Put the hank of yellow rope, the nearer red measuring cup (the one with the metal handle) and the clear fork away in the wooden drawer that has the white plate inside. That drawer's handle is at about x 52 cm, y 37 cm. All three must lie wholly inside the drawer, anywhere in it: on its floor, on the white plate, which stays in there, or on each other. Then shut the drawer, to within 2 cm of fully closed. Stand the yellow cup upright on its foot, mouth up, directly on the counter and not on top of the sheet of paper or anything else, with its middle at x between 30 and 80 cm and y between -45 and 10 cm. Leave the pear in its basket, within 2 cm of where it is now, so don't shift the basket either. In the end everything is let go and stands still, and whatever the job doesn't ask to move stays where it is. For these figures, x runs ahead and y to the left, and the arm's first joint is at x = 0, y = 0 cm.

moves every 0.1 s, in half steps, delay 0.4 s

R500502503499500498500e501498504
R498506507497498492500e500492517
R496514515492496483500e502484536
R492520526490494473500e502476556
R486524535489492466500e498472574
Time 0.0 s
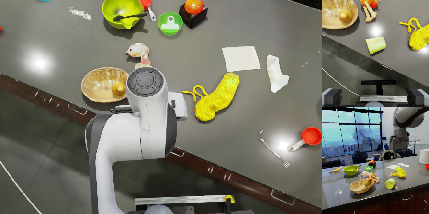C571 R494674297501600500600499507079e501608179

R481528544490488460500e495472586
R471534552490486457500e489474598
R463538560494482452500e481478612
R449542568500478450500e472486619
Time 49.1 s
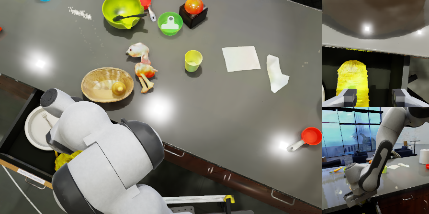C571 R426747314519598495594481472042e478616257

R580420487
R547454490
R514488492
R492512496
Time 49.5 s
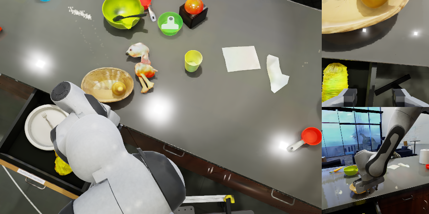C571 R442730313519598495594481472042e486605241

R498504501
hold
hold
hold
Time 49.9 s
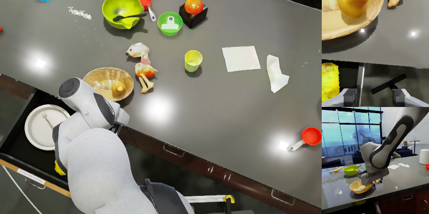C571 R450722311518598495594481472042e489602230

hold
R510500507498502501500e501500504
R531500532496508505500e506504518
R566502568493514510500e514508539
R608506601492520516500e526514561
R652510616493526518500e537518572
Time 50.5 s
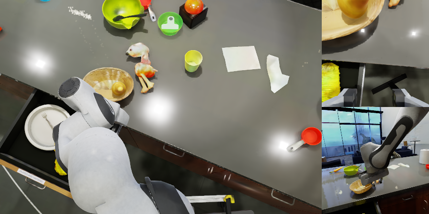C571 R451722312518598495594481472042e489602231

R699512616496530521500e550524573
R744516605498532521500e560530573
R787522583502534519500e573536570
R822526546505536514500e585542564
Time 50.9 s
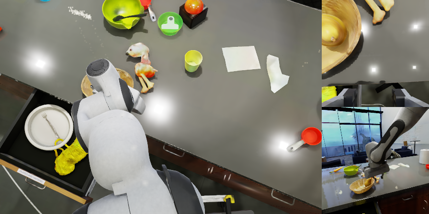C571 R469723327510599490591487461042e493604239

R840528497507534510500e594546552
R844524449508532504500e598548537
R832520406509528498500e598550524
R802516373508524494500e594548512
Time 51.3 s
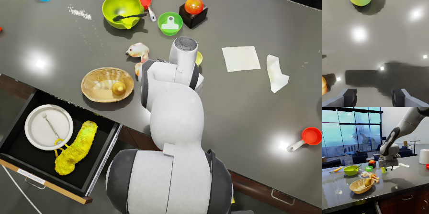C571 R525726345494599490579498438042e507610252

R762512353504522492500e584546502
R717506350503516490500e574542495
R668500367501512492500e560536493
R613498398501508494500e540526493
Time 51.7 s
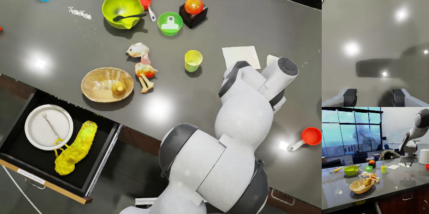C571 R597731330492600498562503421042e528619259

R561500444499504496500e523516498
R519502486e507508502
R499502506
R498502504
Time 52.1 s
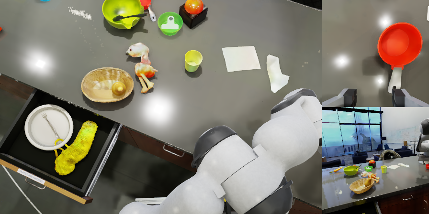C571 R640731299499600500552501414042e542627257

hold
hold
hold
hold
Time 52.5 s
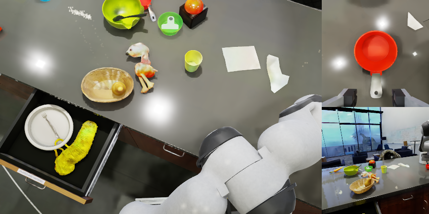C571 R645731294500600500551500414042e544628257

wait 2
R500530500
R499560498
R499564498
R500544500
R500524500
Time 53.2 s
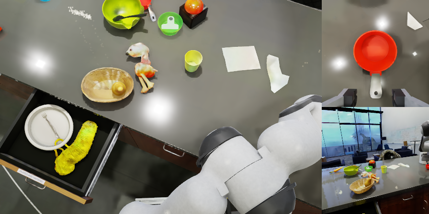C571 R645732294500600500551500414042e545629257

R500526500
R500530500
R501516502
R501506502
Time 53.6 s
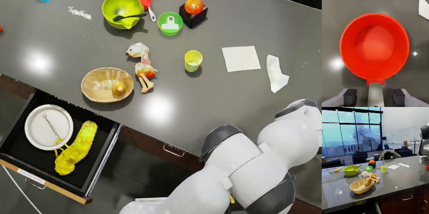C571 R645743294500600499551499414042e547634260

R503502500501500502460
R501502502501500502460
R501500502501500502474
R498500501500500500482
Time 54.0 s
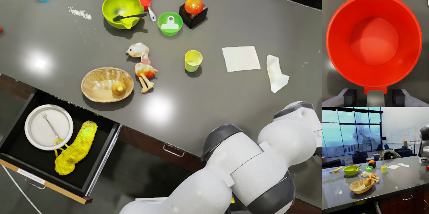C571 R645747294500600499551499414042e548636260

R498500501500500500481
R498500501500500500481
R498486501
R498474501
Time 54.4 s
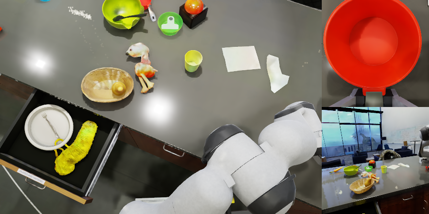C571 R645748294500600500551500414019e548636260

R488450507
R476438511
R453434528
R439438536
R427442542
R426442541
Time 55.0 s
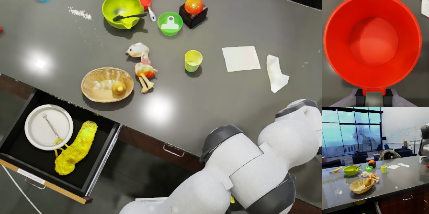C571 R644741295500600500551500414019e546632259

R426442541
R426442541
R425442544
R425442544
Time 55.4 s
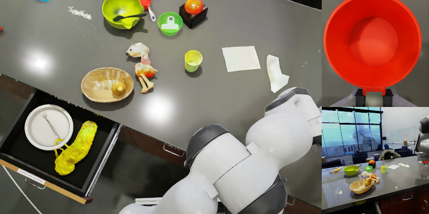C571 R631728304500600500551500414019e536623257

R457466522
R488490501
R510506487
R505502496
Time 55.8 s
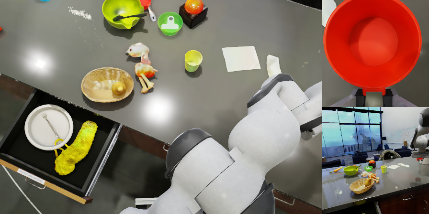C571 R616716314500600500551500414019e527615253

R498498504
hold
hold
hold
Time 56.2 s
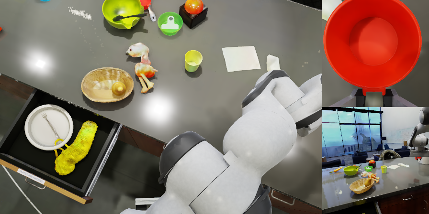C571 R613714315500600500550500414019e524613251

R492498509500494500490e497500500
R470498533500482500490e489500506
R435498566500466500490e477498512
R396498598500452500490e464498519
R364498615500438500490e454498522
R332496623500426500490e446498521
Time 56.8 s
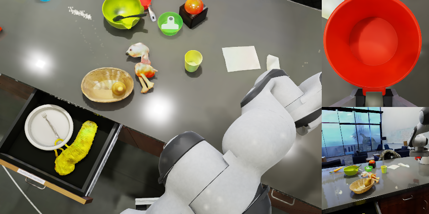C571 R611714317500600500554500416019e523613252

R300496623500416500490e437498520
R269496616499406498490e429498516
R243496600499400498490e423498510
R222496576499396498490e420498503
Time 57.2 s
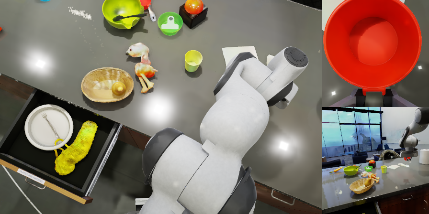C571 R587714338500600500583500444019e515613256

R207496549500392500490e418498494
R200496517500392500490e419498486
R206496485500394500490e422498479
R216496455500396500490e426498471
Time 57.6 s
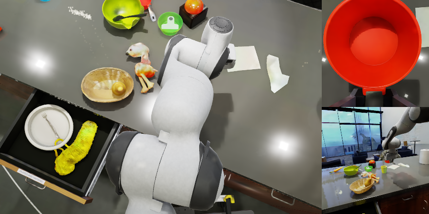C571 R535713362500600500599500514019e500613258

R232496429500398500490e431498464
R256496408499404498490e440498460
R285496396499414498490e449498458
R318494394500424500490e458498461
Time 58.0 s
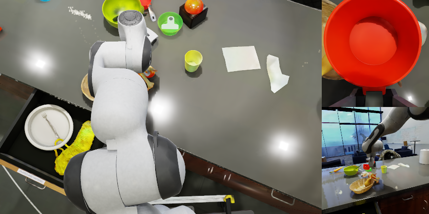C571 R471712364500600500557500582019e483612255

R353496400500434500490e468498464
R390496413500446500490e476498468
R425498434502460499490e483498478
R461498462500478500490e492498486
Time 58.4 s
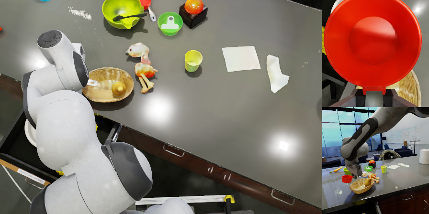C571 R419712344500600500490500599019e470612247

R492500489500492500490e499498496
hold
hold
hold
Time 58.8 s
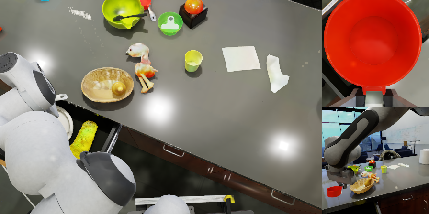C571 R396711327500600500456500590019e465612241

hold
hold
hold
hold
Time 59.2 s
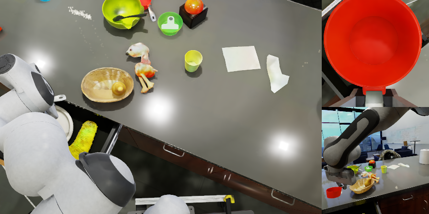C571 R396711326500600500454500589019e464612241

R485526494
R473552488
R465568486
R467564490
R468556491
R468558491
R466564491
R466562491
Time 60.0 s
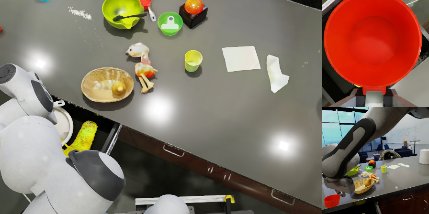C571 R391721323500600500453500588019e459616242

R467558490
R466558488
R466560488
R467560490
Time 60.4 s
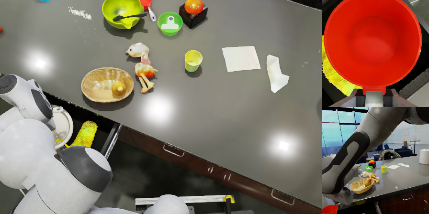C571 R385734321500600500453500588019e453621245

R470564490
R471564492
R471562492
R479564496
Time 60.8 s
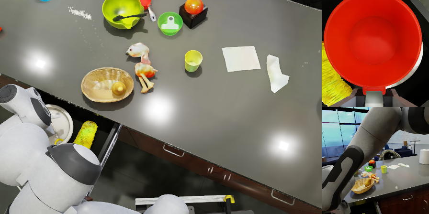C571 R379746318500600500453500588019e446629247

R487568500
R493566500
R494556502
R496546501
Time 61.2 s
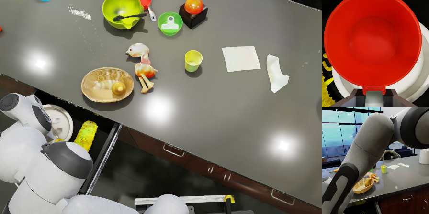C571 R374759316500600500453500588019e440637249

R497536502
R498530501
R496518501
R497512500
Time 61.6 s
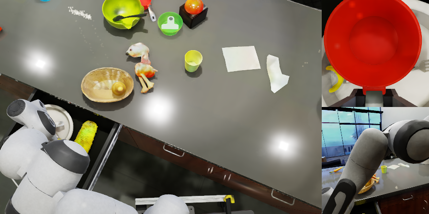C571 R373772315500600500454500589019e436645252

R498508501500500500519
R498506501500502500519
R498502501500500500519
hold
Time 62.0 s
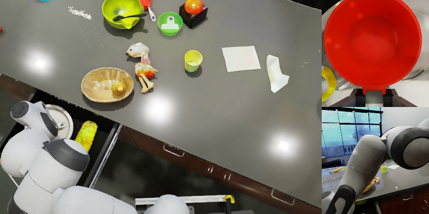C571 R372777315500600500454500589019e434649253

hold
hold
hold
R498490501
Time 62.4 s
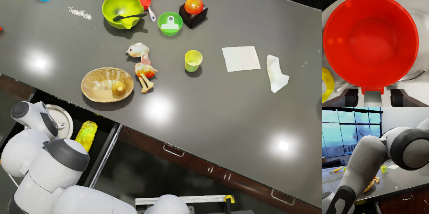C571 R372777316500600500454500589038e434649253

R498476501
R500456500
R503444498
R503432498
R503424498
R503414498
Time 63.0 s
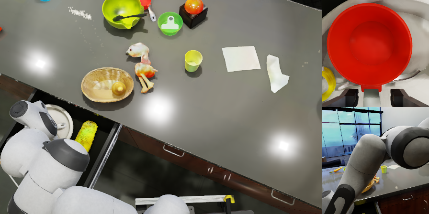C571 R372774316500600500454500589038e435648252

R505410496
R503446498
R503486498
R502514499
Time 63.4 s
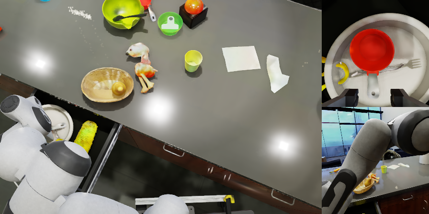C571 R372760316500600500453500589038e439639249

R500506500
R497494500
R502498499
R503502500
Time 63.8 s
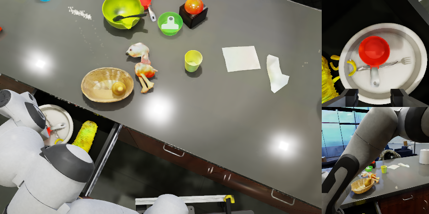C571 R372751316500600500453501589038e442633247

hold
hold
hold
R508504471506496495500
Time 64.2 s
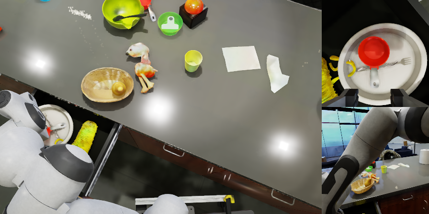C571 R372750316500600500454500589038e442632246

R515504444510494490500
R518504421514492489500
R519500426514490489500
R525502436515488486500
R522502436516488485500
R517500432519488486500
R518500431519488486500
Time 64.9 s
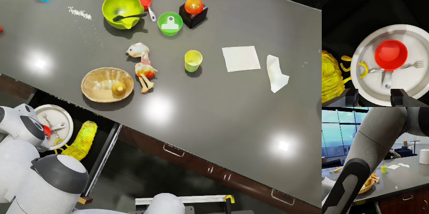C571 R374751304506600507449497586038e441629239

R522500439516488485500
R520500440518486484500
R522500439520486483500
R517500442518488487500
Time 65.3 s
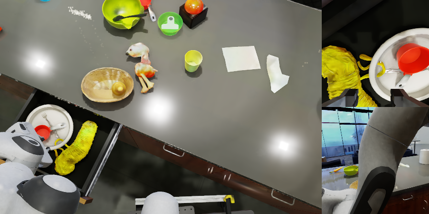C571 R378752290516597520440494580038e441625228

R517500442516488485500
R519498446518486484500
R516500445516488485500
R516502441518488487500
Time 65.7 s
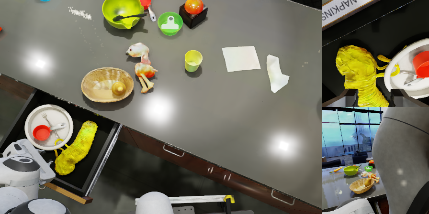C571 R382752277524591534431491572038e441624216

R518500447518488484500
R516500448516488485500
R516502441516488485500
R516502445518486484500
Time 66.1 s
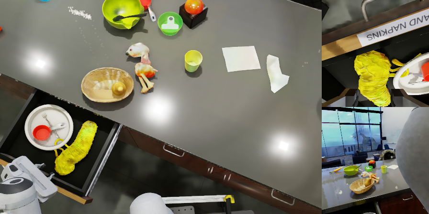C571 R385753265529583547424491564038e442623206

R517504442518488487500
R516512438518488487500
R520518443516488485500
R518524441516488485500
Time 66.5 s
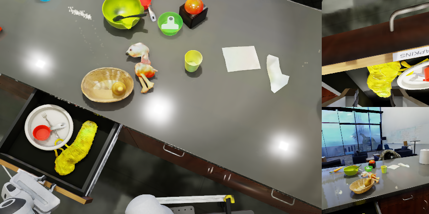C571 R388753253533573559417493555038e443624197

R518536447515490486500
R518546457513490488500
R519556466512490489500
R526554491508494494500
